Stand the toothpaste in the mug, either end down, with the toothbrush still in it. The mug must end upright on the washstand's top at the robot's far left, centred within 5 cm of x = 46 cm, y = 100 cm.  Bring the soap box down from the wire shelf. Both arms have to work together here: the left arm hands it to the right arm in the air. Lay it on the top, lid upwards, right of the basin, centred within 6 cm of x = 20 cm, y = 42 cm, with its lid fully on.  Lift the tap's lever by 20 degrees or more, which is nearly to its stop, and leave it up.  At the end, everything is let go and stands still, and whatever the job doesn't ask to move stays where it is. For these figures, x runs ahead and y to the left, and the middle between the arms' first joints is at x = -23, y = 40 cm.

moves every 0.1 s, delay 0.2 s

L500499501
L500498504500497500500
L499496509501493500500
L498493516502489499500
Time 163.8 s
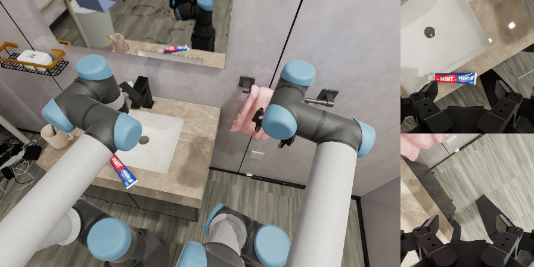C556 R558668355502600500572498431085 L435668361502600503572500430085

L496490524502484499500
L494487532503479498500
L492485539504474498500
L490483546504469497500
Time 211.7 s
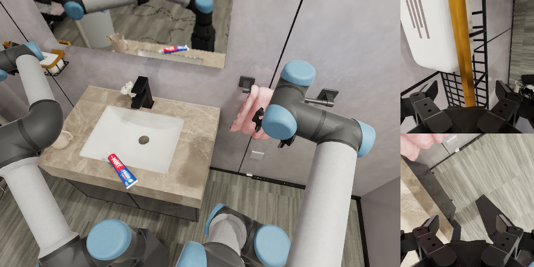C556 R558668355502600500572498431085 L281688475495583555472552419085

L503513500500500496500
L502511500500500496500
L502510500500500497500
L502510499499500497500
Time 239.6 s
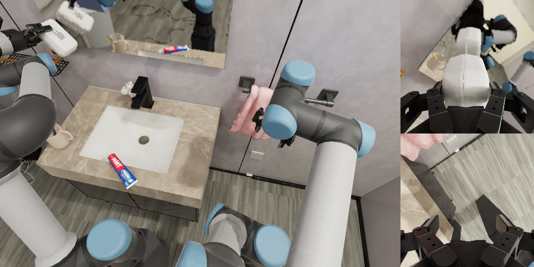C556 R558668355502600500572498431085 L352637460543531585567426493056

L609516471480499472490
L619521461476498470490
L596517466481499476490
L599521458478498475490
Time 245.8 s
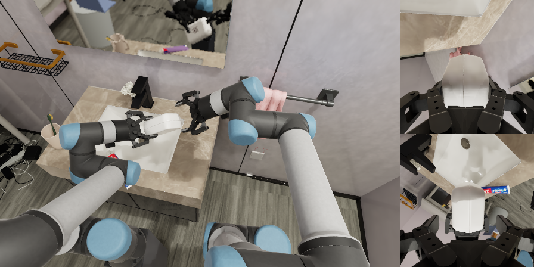C556 R478664373423563511525546415085 L455680375573550547477453585056

R491508501
R492507501
R493507501
R494506501
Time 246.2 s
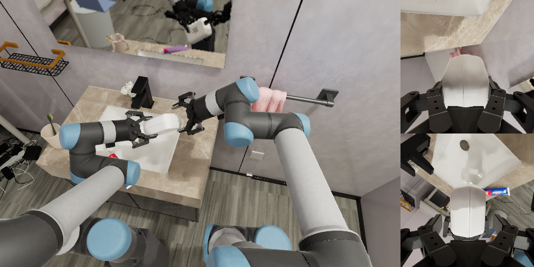C556 R475666373424564511526545415076 L455680375573550547477453585056

R494506501
R495505501
R495505501
R496504501
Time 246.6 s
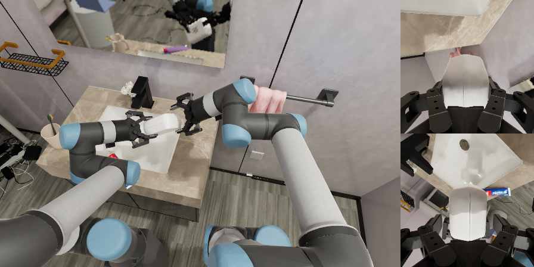C556 R474667373423564511526545415076 L455680375573550547477453585056

R496504501
R497504500
R497504500
R497503500
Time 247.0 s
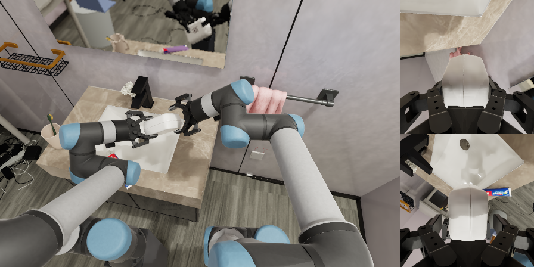C556 R473668373423564511526545415076 L455680375573550547477453585056

R497503501
R497503501
R497503501
R497503501
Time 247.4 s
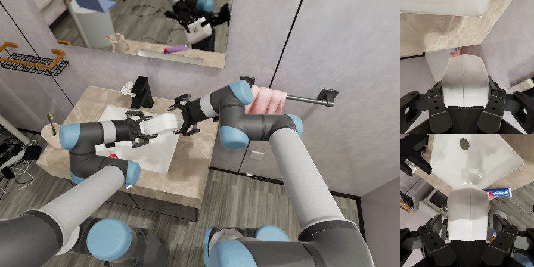C556 R472668373423564511526545415076 L455680375573550547477453585056

R498503500
R498503500
R498503500
R499502500500500499460
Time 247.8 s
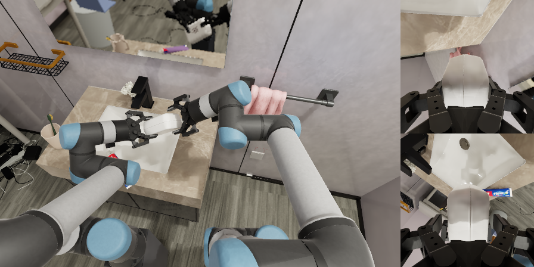C556 R471669373423564511526545415076 L455680375573550547477453585056

R499502500500500499460
R500501501500500500460
hold
R500500501500500500460
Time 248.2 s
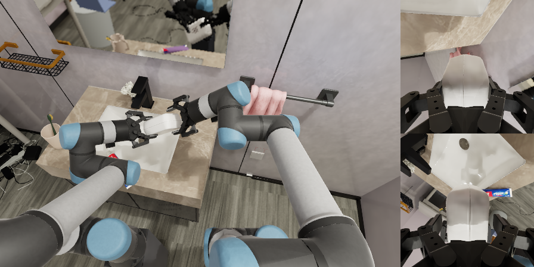C556 R471670373424564511526545414067 L455680375573550547477453585056

R500500500500500500460
R500500500500500500460
R500500500500500500460
hold
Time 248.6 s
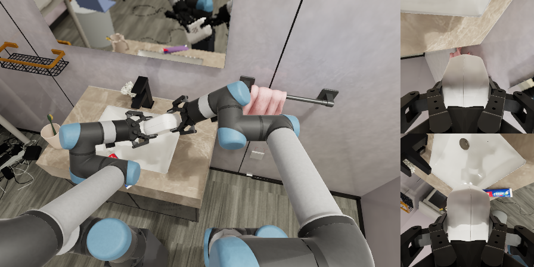C556 R471669374424564511526545415056 L455680375573550547477453585055

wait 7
L500500500500501500530
L500500500500501500530
L500500500500501500530
L500500500500500500530
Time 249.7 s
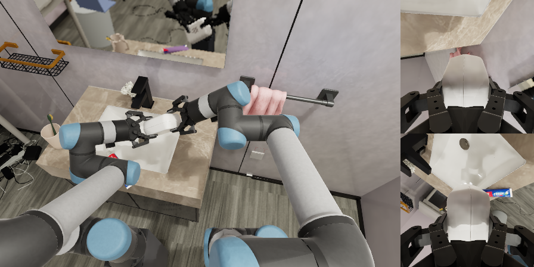C556 R471669374424564511526545415056 L455680375573550547478453585057

L500500500499500500527
L500501501499500500512
hold
hold
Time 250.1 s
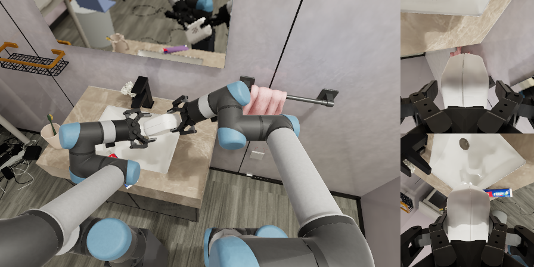C556 R471670374424564511526545415055 L455679375573550546478453585085

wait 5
L495497497
L491494494
L487491491
L485488489
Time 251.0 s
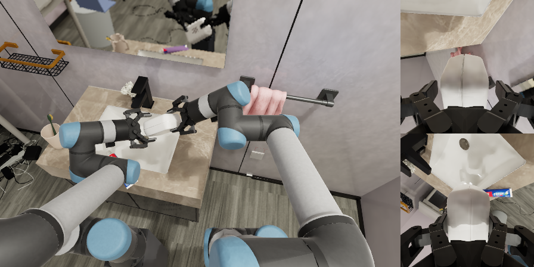C556 R471670374424564511526545415055 L454680375573550546478454586085

L484487488
L483486487
L483486488
L485487489
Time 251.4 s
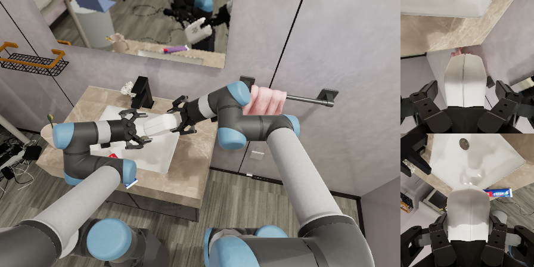C556 R471670374424564511526545415055 L450677373573551546478454586085

L486488489
L487489490
L488489491
L488490491
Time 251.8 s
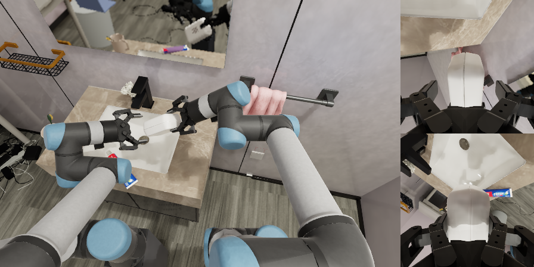C556 R471670374424564511526545415055 L447675370573551546478454586085

L489491492
L490491493
L492492493
L493493494
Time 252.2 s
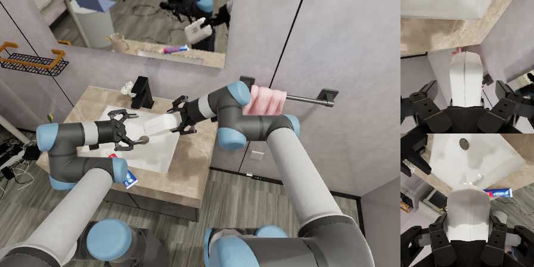C556 R471670374424564511526545415055 L444673368573551546478454586085

L493493495
L494494495
L494494496
L495494496
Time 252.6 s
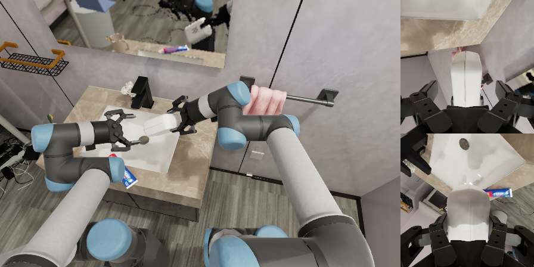C556 R471670374424564511526545415055 L442671367573551546478454586085

L496495496
L496495496
L497496497
L497496497
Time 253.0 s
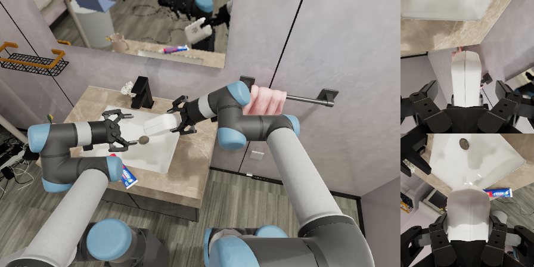C556 R471670374424564511526545415055 L441670367573550546478454586085

L497496497
L497496497
L497496497
L497496497
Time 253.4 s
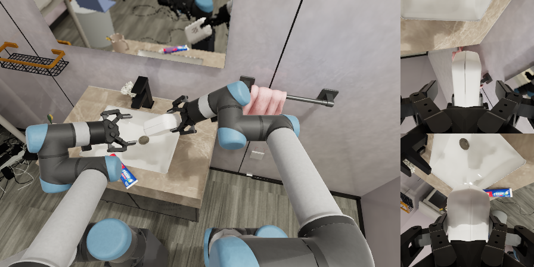C556 R471670374424564511526545415055 L440670366573550546478454586085

L498496497
L498496498
L498496498
L497496498
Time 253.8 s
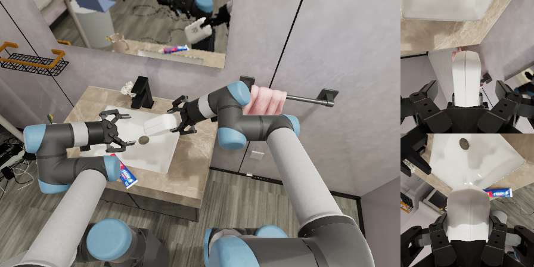C556 R471670374424564511526545415055 L439669365573550546478454586085

L498496498
R500500500514489498490 L498497498
R500500500528477497490 L499497498
R500500500541467495490 L500498499
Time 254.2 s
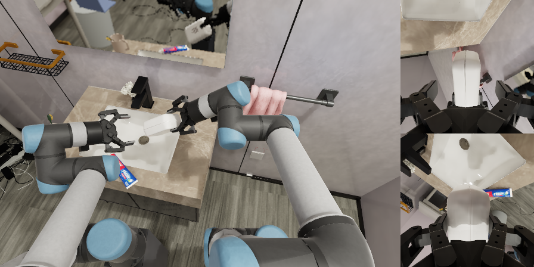C556 R471670374424564511526546415055 L438669365573550546478454586085

R500500500549459494490 L500498499
R500500500554456493490
R500501500556454493490
R501501500543464495490
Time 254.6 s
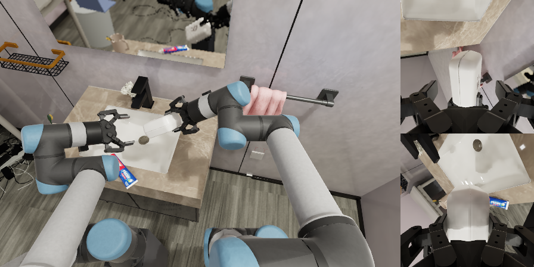C556 R471669374424564511552571452055 L438669365573550546478454586085

R501501500530475496490
R501501500517486498490
R500500500508493499490
R500500501503497499490
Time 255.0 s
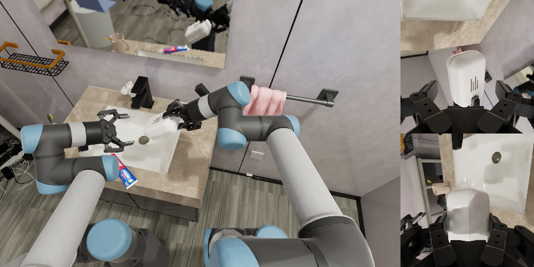C556 R471669374424564511562577487055 L438668365573550546478453586085

R500500501
R501500501
hold
hold
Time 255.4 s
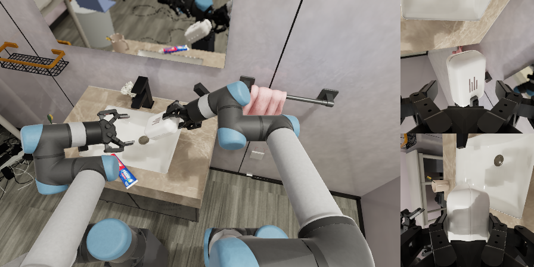C556 R471669374424564511563577491055 L438668365573550546478453586085

hold
hold
R501502501
R503506502500499501490
R506512504499498501490
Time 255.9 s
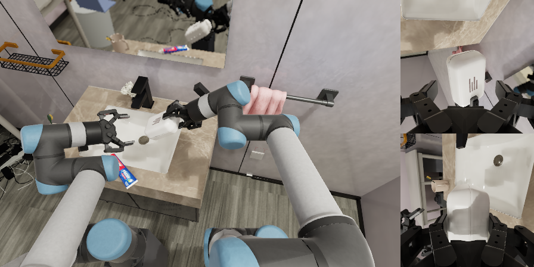C556 R471669374424564510564577491055 L438668365573550546478453586085

R510521506498497501490
R515529508497495502490
R520537509496494503490
R525544510495493504490
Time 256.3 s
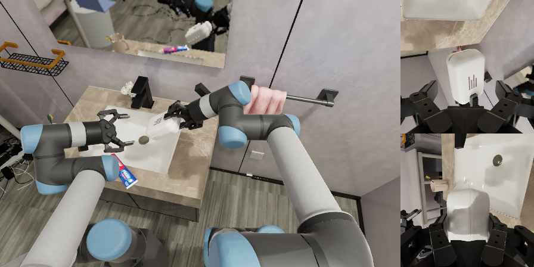C556 R472672375424564509563577491055 L438668365573550546478453586085

R529549510495493506490
R532553509494492508490
R534555508494492511490
R536556506495493513490
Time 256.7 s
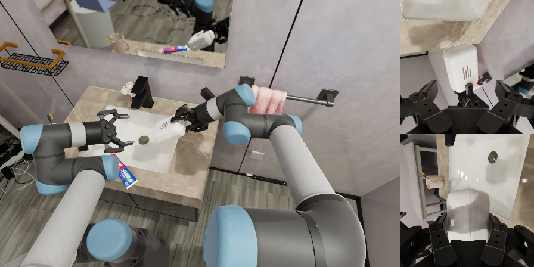C556 R480684378421561501561579492055 L438668365573550546478453586085

R538555505496494515490
R539553503497496518490
R539551502498498519490
R539548501499500521490
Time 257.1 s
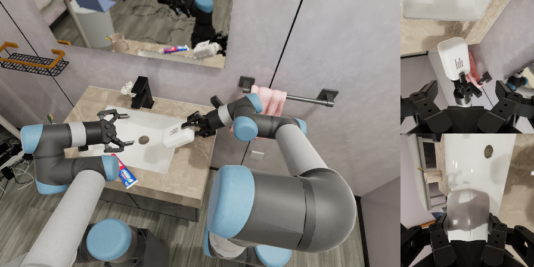C556 R489698379414551494551585493055 L438668365573550546478453586085

R538544500500502522490
R538540500502505523490
R537536500503507523490
R535532500504509522490
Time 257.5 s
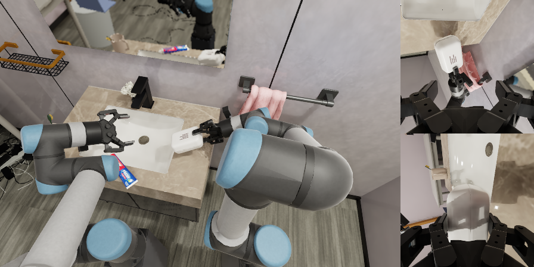C556 R497707379408537494538592492055 L438668365573550546478453586085

R534528500505511521490
R532525500505512520490
R530521501505513518490
R528519501505514516490
